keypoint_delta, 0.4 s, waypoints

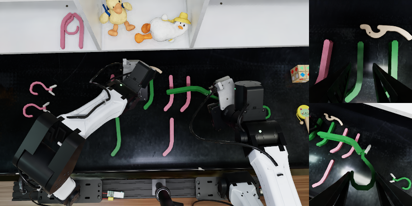R 197 754 181, -17 86 47, 93 -2 36, 46. L -65 862 274, -1 90 44, 100 0 2, 41. Camera 891, 1 97 24, 100 -1 0

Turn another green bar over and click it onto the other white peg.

R500500500542499516457501483 L499511504495501498504501498
